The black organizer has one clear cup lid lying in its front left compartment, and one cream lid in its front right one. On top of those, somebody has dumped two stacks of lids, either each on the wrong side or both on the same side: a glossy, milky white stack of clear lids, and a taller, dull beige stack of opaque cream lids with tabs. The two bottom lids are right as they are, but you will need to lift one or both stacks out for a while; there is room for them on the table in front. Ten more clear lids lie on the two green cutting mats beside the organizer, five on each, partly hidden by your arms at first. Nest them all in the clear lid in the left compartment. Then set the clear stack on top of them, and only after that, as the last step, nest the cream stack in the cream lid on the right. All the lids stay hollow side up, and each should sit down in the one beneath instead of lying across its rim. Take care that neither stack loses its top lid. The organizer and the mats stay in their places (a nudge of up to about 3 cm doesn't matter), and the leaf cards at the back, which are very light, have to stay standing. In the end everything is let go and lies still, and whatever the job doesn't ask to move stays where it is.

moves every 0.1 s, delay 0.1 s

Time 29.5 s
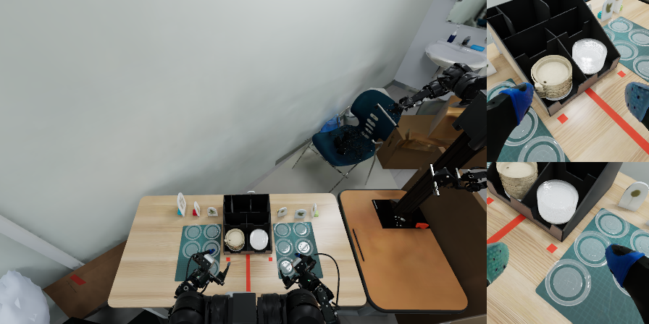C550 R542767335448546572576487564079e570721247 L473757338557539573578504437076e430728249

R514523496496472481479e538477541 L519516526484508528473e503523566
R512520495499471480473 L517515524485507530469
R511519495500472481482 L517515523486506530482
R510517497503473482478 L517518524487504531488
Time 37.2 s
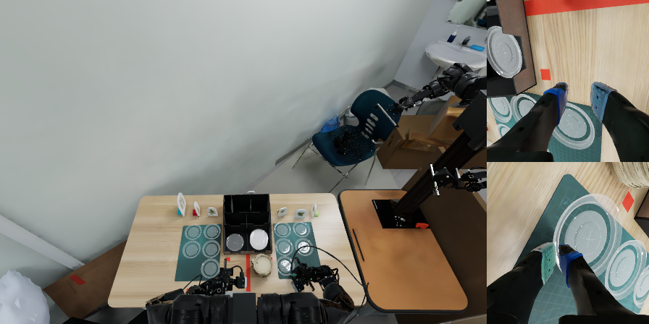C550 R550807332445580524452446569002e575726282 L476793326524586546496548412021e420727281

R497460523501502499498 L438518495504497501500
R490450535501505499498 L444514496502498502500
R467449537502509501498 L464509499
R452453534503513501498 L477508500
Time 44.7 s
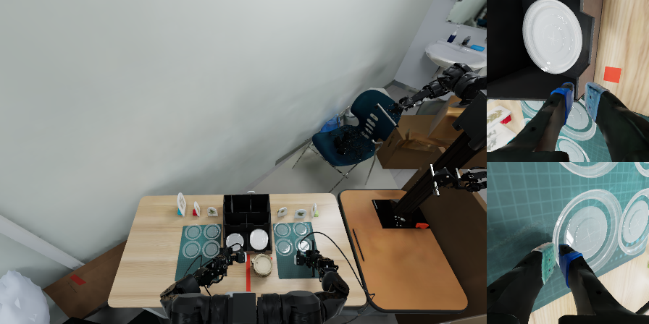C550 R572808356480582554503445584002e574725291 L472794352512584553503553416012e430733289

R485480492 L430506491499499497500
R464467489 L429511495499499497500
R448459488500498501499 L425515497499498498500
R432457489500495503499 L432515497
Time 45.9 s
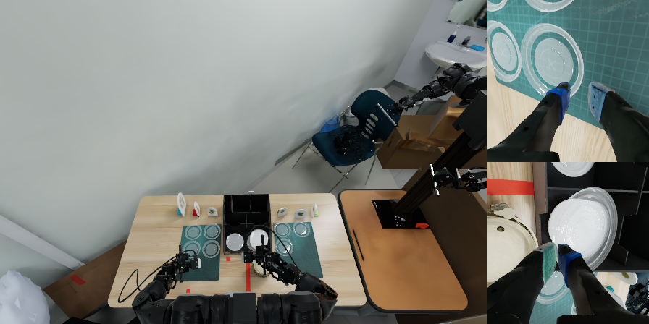C550 R506779351475583550495447585001e563732292 L424802349516583553507553416017e415721282

R445525519499498500500e451504530 L498501499
R461532518e460498526
R474533519
R487531512
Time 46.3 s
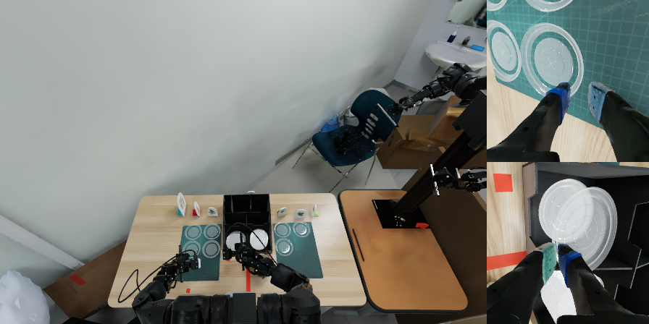C550 R484789358472583549492447585001e544736302 L424802349516583553507553416017e415721282

R495527507
R501516504
R503506502
hold
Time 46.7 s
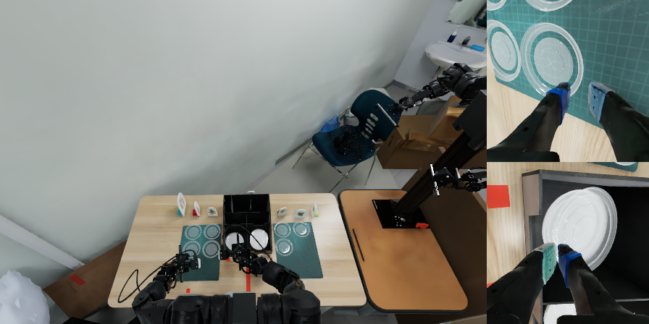C550 R482798360474584548492448585001e536735304 L424802349516583553507553415017e415721282

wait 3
R501505502503500500500 L502505504
R503510503505500500500 L505511507
R503513500 L505510508
R502513498 L502508506
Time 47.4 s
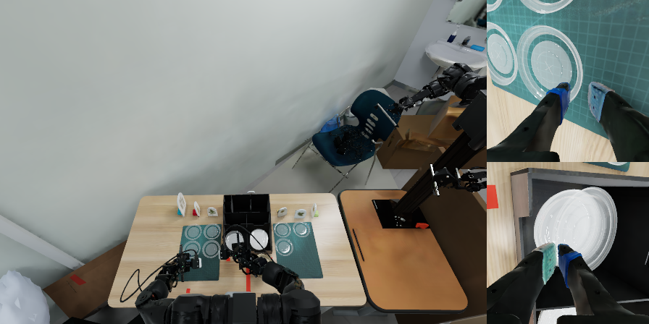C550 R482799362474581553492444582001e536735304 L425805350516583553507552415017e417723284

R500508498499500500514 L500505506501499500490
R501504498499501500509 L501504505501499500490
R504492494499500500505 L502505504501500500495
R506483490 L501505503
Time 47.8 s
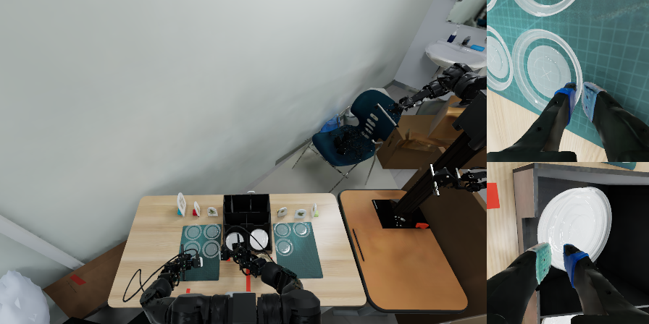C550 R482800362474581553492443582010e536735304 L426807352516583553508552415005e419725286

R516473490 L500504501500500500495
R524468492 L500502499
R542468497500499500500 L501502498
R554472500499498500500 L501502498
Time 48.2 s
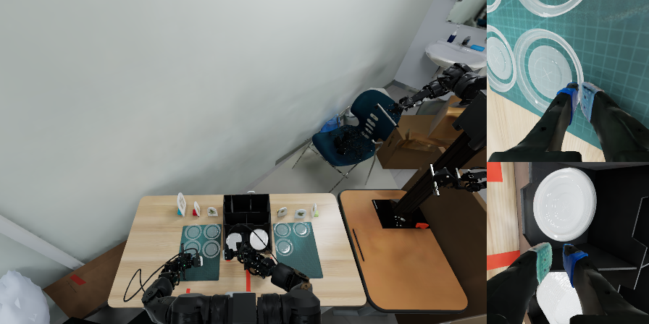C550 R489789359473581552492444582009e548734302 L425808353516582554509554416002e420726286

R566485500499497499507 L506491497
R567493500499497500507 L511480496
R567505495498497499506 L529467495
R567513493498497499500 L545459496
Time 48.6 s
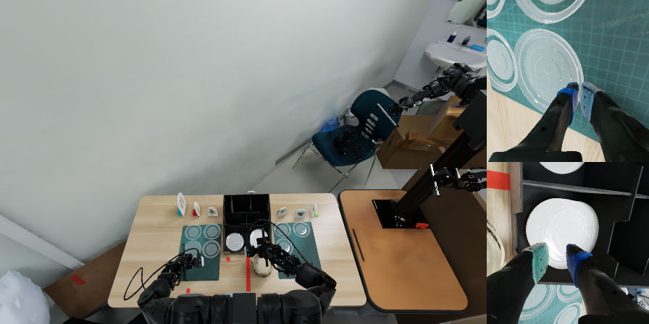C550 R514783360471581550488445582015e567727297 L428803351514584552508552415002e417723284

R565524488498498499500 L562458494502502498499
R567530485498499498500 L566460493501502498499
R557535480497500498500 L569466495501502497499
R549536480497501498500 L571471498502502497499
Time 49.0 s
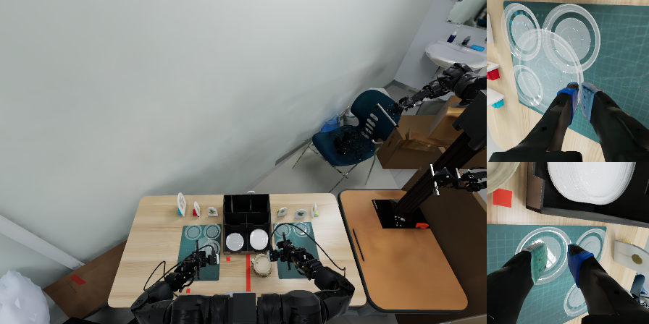C550 R538791357468581549485445582017e577720292 L449789349513584552507552415002e416722281

R530530484 L570483503501501497499
R519523489 L567493509
R505512495 L552510516
R501506496 L536522522
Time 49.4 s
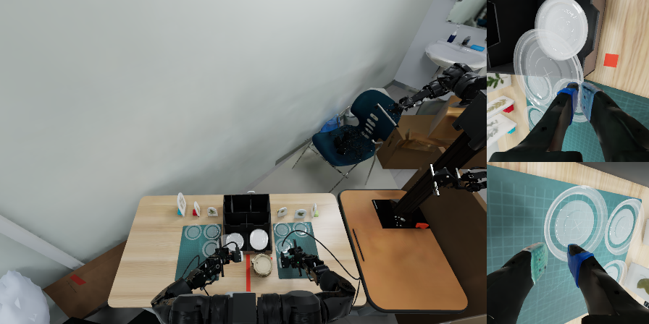C550 R549801353469582548485446583017e578720290 L477784351517583553508552415002e428732287

R501503497 L515527523
R501502497 L507525521
R501502497 L501521516
R501502497 L498519512
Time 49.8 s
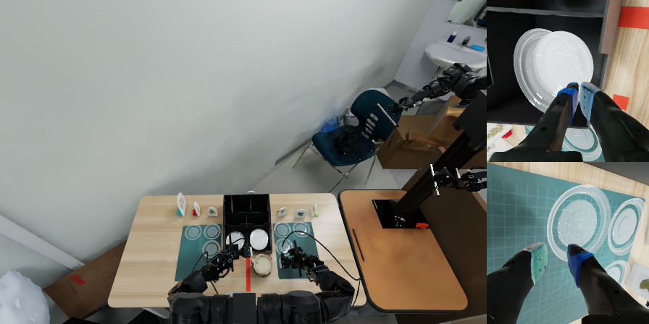C550 R550801353470582548485446583017e578721290 L484794358517584552508552415002e438736293

R501502497 L499510507
L498503504
L500498503
L501498502
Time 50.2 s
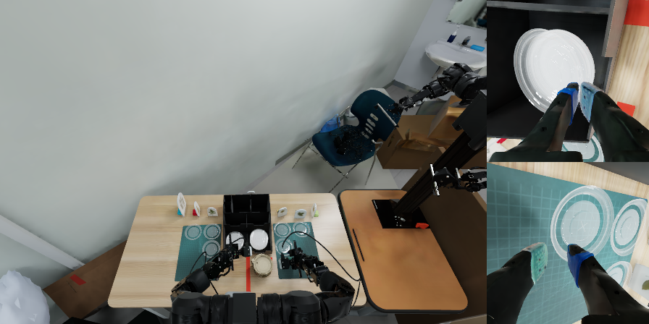C550 R550802352469583547485447583017e578721290 L483798360516584552508551415002e440736295

L501498502
L500498502
L500498502
L500499501
hold
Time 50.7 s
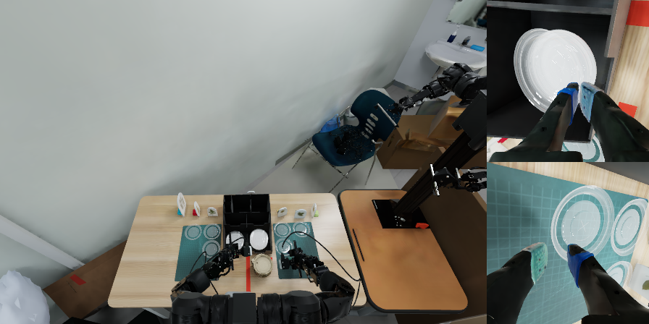C550 R550802352469583547485447583017e578721290 L483798361516584553508552415002e441736295

hold
hold
R498506502 L499506501500498503499
R497512504 L499513502500497505499
R495512506 L500514500499498504499
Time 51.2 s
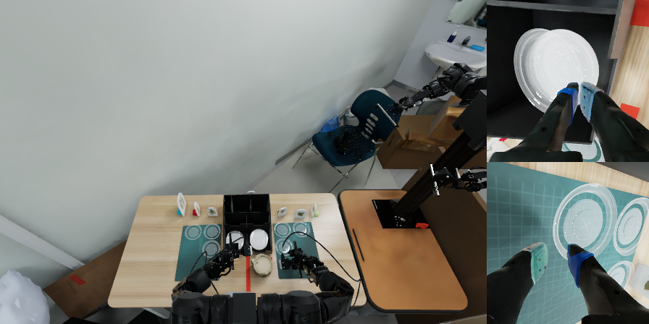C550 R550804352470583547485447584017e577722290 L483799361513583553508553416002e442737296

R497508506 L498512500
R498504508502500500490 L499506500500500500514
R499504505501500499490 L500502500500500500508
R499505503500500499495 L497491493500501500505
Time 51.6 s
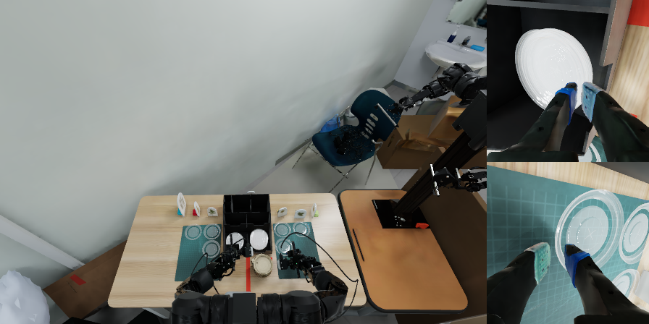C550 R548807354469582548485446583009e574725292 L483802361511584553508552415008e443737296

R499506502 L494481486500502500500
R499505501499500500496 L482477479500512500500
R500503499 L472476477499522501500
R500503498 L458486483500531503507
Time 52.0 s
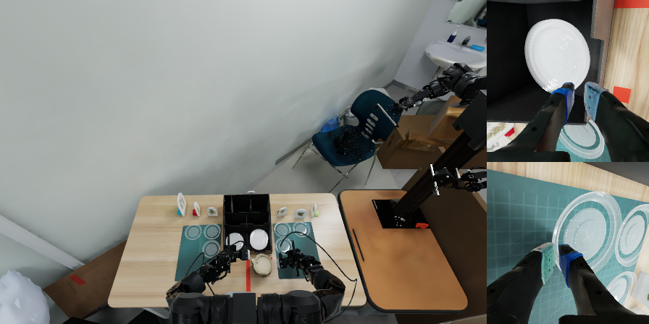C550 R548808356468581549485445582002e572725293 L478795356516584553498554416010e434734293

R500503497 L455496490500537503507
R501491497 L447505497501537505505
R501478496 L443511501501537505500
R499458492 L442517504500528504500
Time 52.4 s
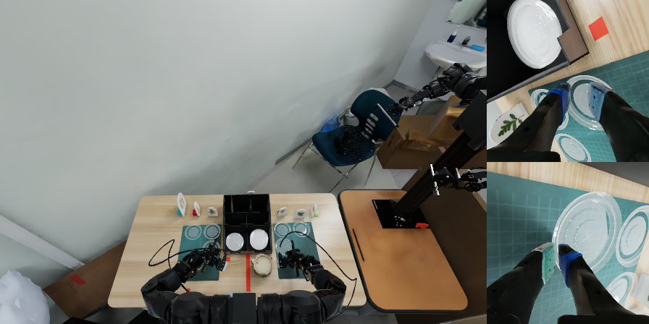C550 R548805354470583546484448584002e575722291 L459794351542583536448554435017e418721293

R495445490 L440520508500518503500
R473447490502500501499 L457519507500508503500e513511509
R455454492502501501499 L474516506e514514505
R434464497501500504499e491514501 L493507503
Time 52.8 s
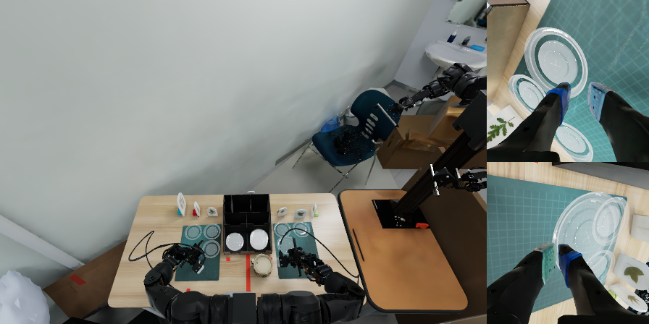C550 R545788350473584548485448584002e582716287 L442801354544585529435552445017e420720297

R432472503501501502499e479527510 L497503500
R427482509501502503499 L498501499
R427489512502502502499
R430497517502503502499
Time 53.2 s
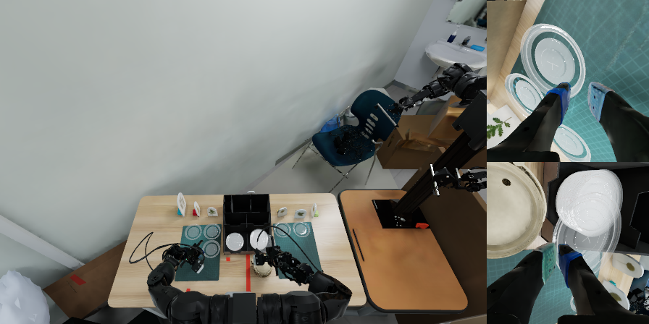C550 R518780350474584548488448585002e573725291 L441802354544585529436553444017e422722298

R433505517501503502499
R443513518e450511528
R452518518e453504525
R466524518
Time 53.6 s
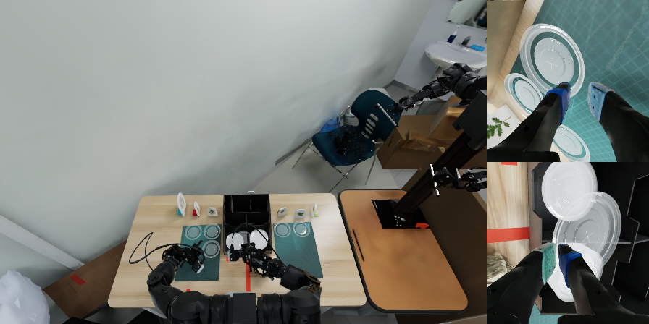C550 R492784355473583549492447585001e552734300 L441802354544585529436553444017e422722298

R473527517
R485525512
R494520509
R500510506
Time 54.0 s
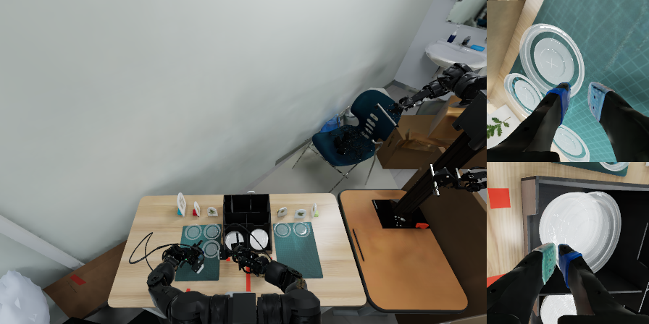C550 R481795359473583549491448585001e539735305 L441802354544585529436553444017e422722298

R502502505
R498496504
R498496504
R499496504
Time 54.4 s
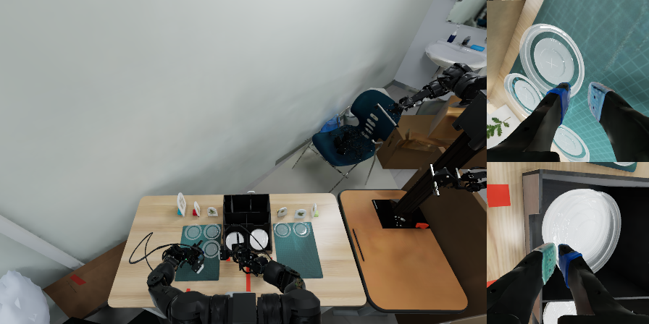C550 R482797360474584549491448585001e537734305 L441802354544585529436553444017e422722298

R499496504
R499497503
R500499502
hold
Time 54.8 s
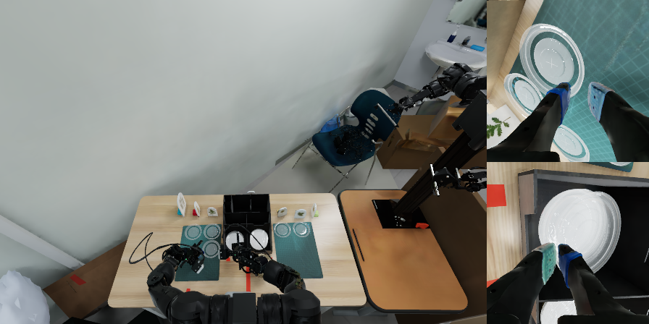C550 R482796361474583549492447585001e537734305 L441802354544585529436553444017e422722298

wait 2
R499505501 L502505502
R498511501499501500499 L504510504
R499513500 L506511505
R501512500 L505508505
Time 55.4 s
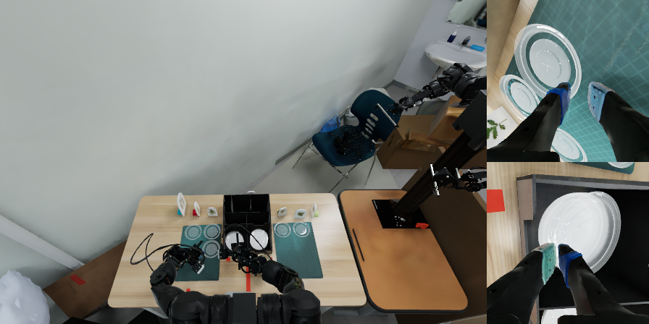C550 R481799361474583549493447585001e535734305 L442805354544585529436553444017e424723299

R502507500500500499514 L502506503500500500491
R502503500500500499509 L502505502500500500491
R503491496500500499505 L502505502500501500495
R505481492 L502506502
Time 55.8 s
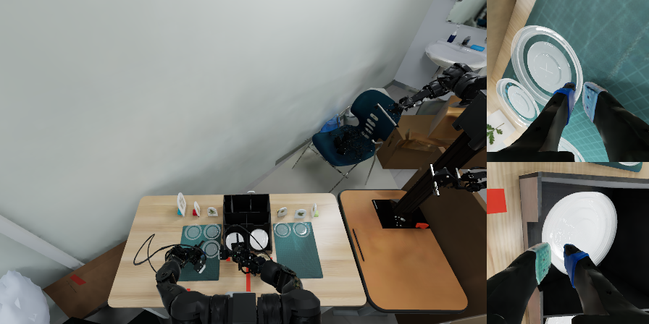C550 R481800361475583549493447585010e535734305 L443807355545584529437553444007e428725302

R520471492500502501500 L501504501500500501494
R535468493500504502500 L500503499500500502495e501502498
R552473497501509502500 L500502498
R558479498502512503500 L500502497
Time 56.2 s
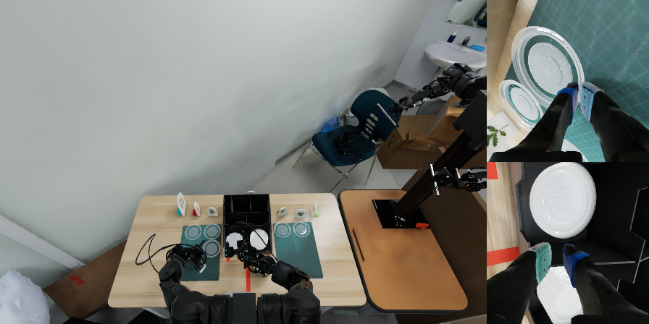C550 R491788360476582552497446584010e547734302 L443808357545584530436554445002e429726302

R563488499502515502507e539497473 L497489496
R566493500502517502507e534496472 L495476494499499500499
R565502503502517503505 L503457492500491499499
R566509506502517502500 L515444489501484499499
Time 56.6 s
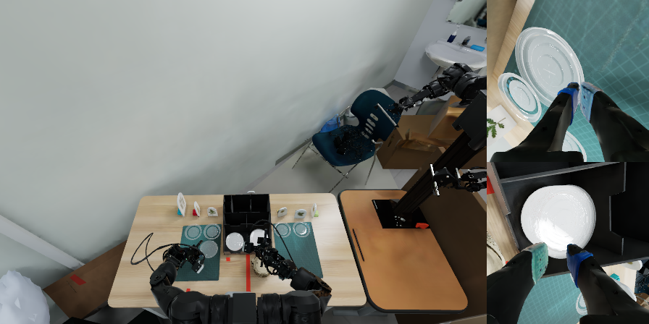C550 R516783362485579559517443580016e562732294 L440802354542586530437551441001e423723297

R561521511502514501500 L541443487501475499499
R557531516501512500500 L561444486501466499499
R541539520499508499500 L580458490500460498499
R527542524499505499500 L591471494499458498499
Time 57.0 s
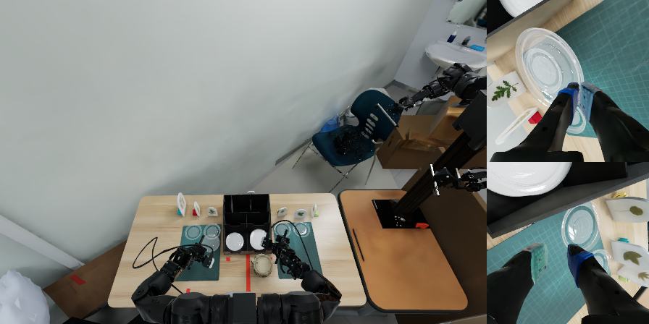C550 R538791368493577564532441574017e567730291 L450787354528585546462553424001e417721287

R510531521 L585491503499464498499
R506523513 L574507512499469498499e575544520
R504512506 L549520515498483498500e550518525
R502504501 L518527518500493502500
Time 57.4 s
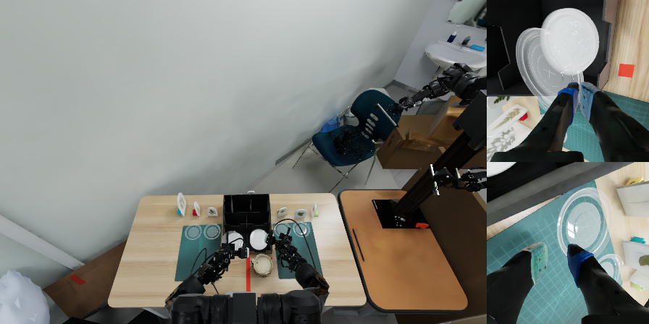C550 R542802375495577564535441573017e559732298 L481786356510585552499552415001e437737289

L500526514501497503500
R502501500 L502523506
R502501499 L500511504
L500502503
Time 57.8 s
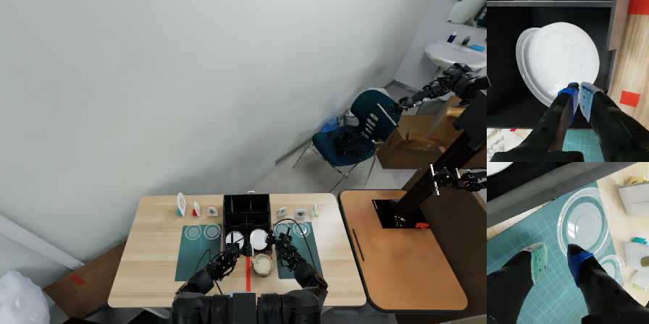C550 R542803376495577564535442573017e559732299 L482796360505585552502552415001e444738294

L501497503
L502497503
L501497503
L501497503
L501498502
L501498501
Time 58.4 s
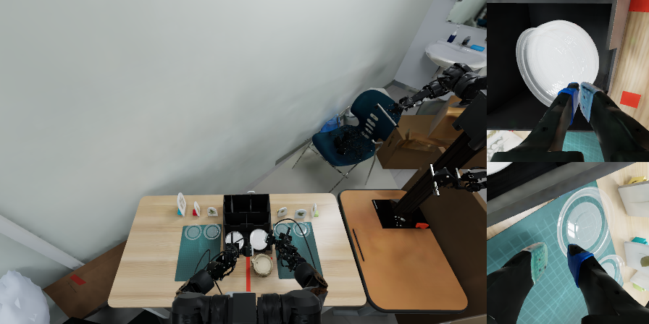C550 R542803376495577564535442573017e559732299 L482797361505585552502552415001e444738294

hold
hold
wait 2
L500505501502500499500
L500510501504500499500
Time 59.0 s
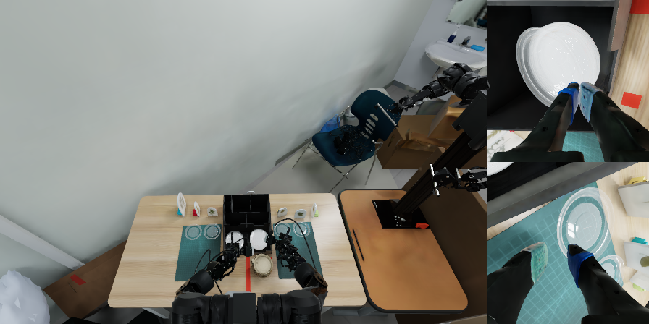C550 R542803376495577564535442573017e559732299 L483796361506584554502554416001e444738294

L498513499
L499513497
L499508498499499501514
L499504498499499501509
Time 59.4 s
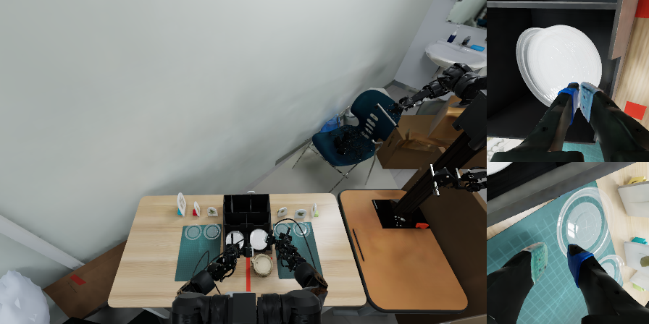C550 R542803376495577564535441573017e559732299 L483800362506583556502556417003e445738294

L497490493499500500505
L493479487
L475471490499498497504
L459469495499497495500
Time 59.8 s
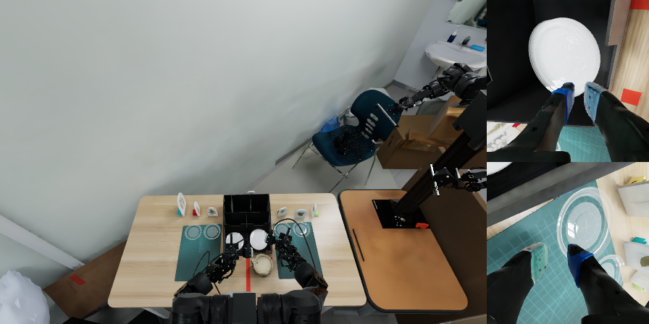C550 R542803376495577564535441573017e559732299 L481794359506583555503555417010e441737292

L442485511500495495507
L440502520499495494505e468479504
L446524528498494496500e487485517
L453534537499495498500
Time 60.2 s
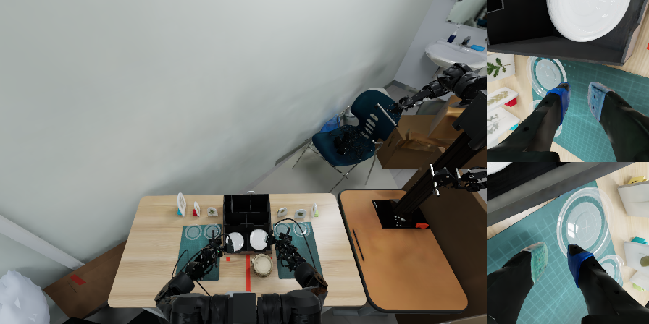C550 R542803376495577564535441573017e559732299 L460790364511583555513554417017e429732291

L474534526498497499500
L484526517498497501500
L494514507
L497505502
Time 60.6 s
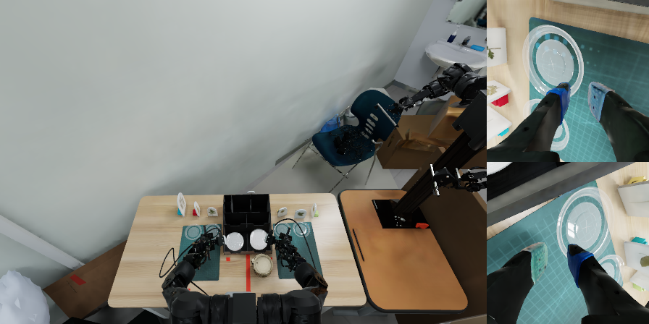C550 R542803376495577564535441573017e559732299 L452801374511583555517553417017e433731299

L497501500
L498501499
L497501499
L498501499
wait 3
L500506503
L501511506
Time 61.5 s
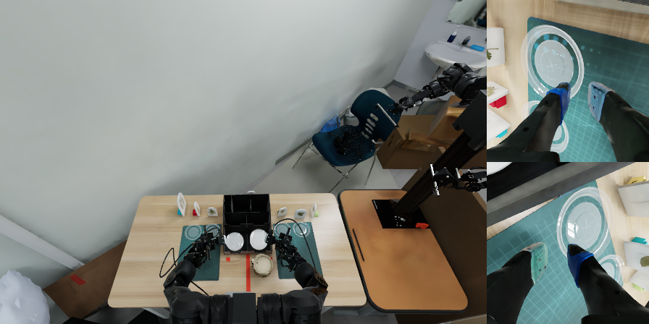C550 R542803376495577564535441573017e559732299 L451802374511583554517552417017e435731301

L502510507
L501508506
L500506505500500501490
L501505503500500500490
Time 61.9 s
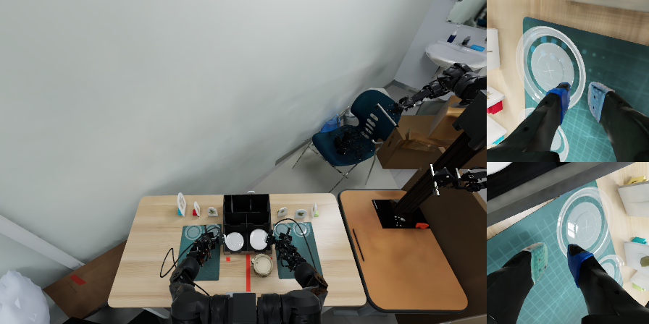C550 R542803376495577564535441573017e559732299 L451806376510583554517552417015e440731305

L501505503500500500495
L500506502
L501503501500500500496
L500502499
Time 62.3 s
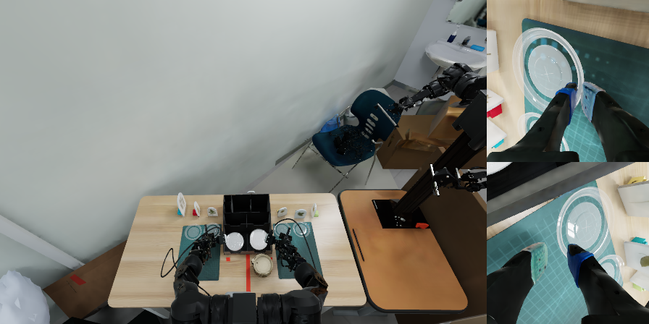C550 R542803376495577564535441573017e559732299 L451808378510583555517553417004e443730307

L500502498
L500502498
L501502498
L501502497
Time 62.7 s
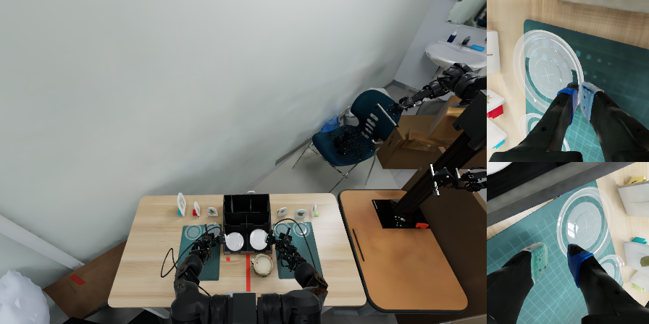C550 R542803376495577564535441573017e559732299 L451807378511582556517554417002e443730307

L500502498
L499488495
L497474493
L498454482
L503439474503502498499
